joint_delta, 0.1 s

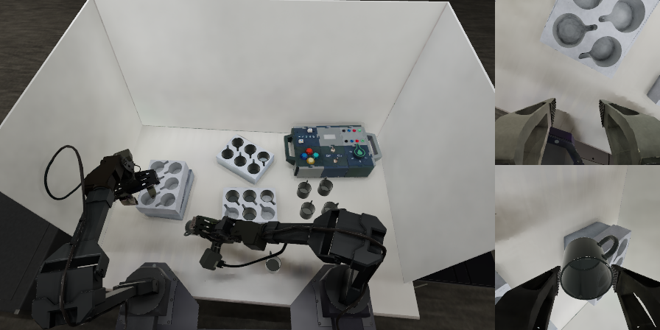R joints 66 11 34 -2 -1 -101, 186 150 174, 27 68 -68, 7 69 72, 51. L joints 8 -17 33 -1 72 -16, 262 323 242, 1 -1 -100, 39 -92 1, 46. Camera -104 -24 1030, 53 2 -85, 0 -100 -2

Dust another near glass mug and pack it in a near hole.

R466504530520191560485
